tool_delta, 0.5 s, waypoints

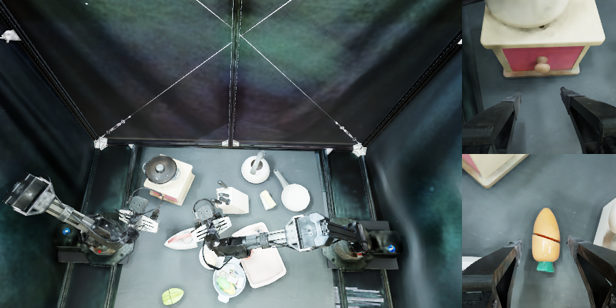R -73 1185 302, -26 69 68, 92 -5 40, 50. L -281 1133 325, 28 62 73, 94 -1 -34, 45. Camera 1227, 2 90 44, 100 -2 0

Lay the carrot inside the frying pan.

R484503521499500500500 L500500500500500500501
